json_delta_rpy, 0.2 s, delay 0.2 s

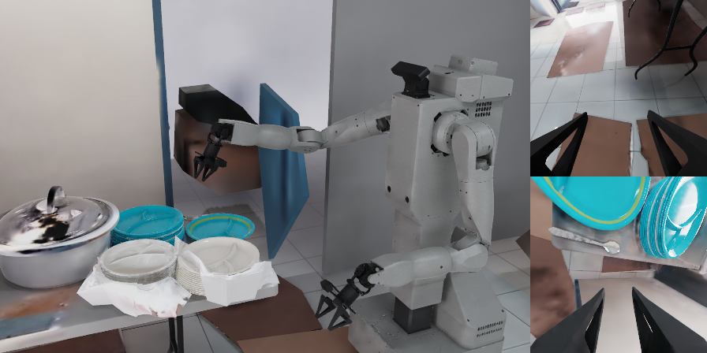R 826 -392 160, 48 15 -86, 83 24 50, 41. L 596 285 -155, 78 8 -62, -2 -99 -15, 89. Base. Camera 1350 1637 922, -35 -87 -34, -93 37 0

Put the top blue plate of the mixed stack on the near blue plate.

{"right": {"position": {"x": -1.1, "y": 0.1, "z": -7.8}}}
